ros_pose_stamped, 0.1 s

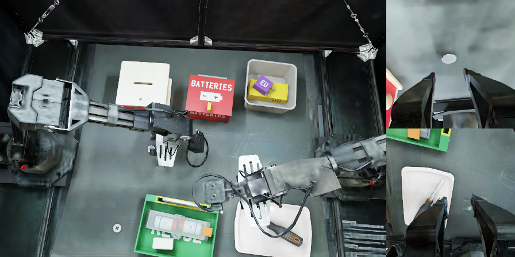R -110 -121 182, -3 7 -100, 99 13 -2, 30. L 38 134 41, -1 45 -89, -100 -1 1, 37. Camera -182 12 923, 30 0 -95, 4 -100 1
right_pose: {position: {x: -0.1105, y: -0.1205, z: 0.1824}, orientation: {x: -0.660, y: -0.750, z: -0.018, w: 0.035}}
right_gripper: {position: 0.0305}
left_pose: {position: {x: 0.0376, y: 0.1338, z: 0.0411}, orientation: {x: -0.691, y: 0.685, z: 0.167, w: 0.160}}
left_gripper: {position: 0.0365}

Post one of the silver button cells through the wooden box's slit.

right_pose: {position: {x: -0.1068, y: -0.1629, z: 0.1955}, orientation: {x: -0.625, y: -0.778, z: -0.024, w: 0.047}}
right_gripper: {position: 0.0322}
left_pose: {position: {x: 0.0373, y: 0.1319, z: 0.0472}, orientation: {x: -0.690, y: 0.688, z: 0.163, w: 0.156}}
left_gripper: {position: 0.0362}
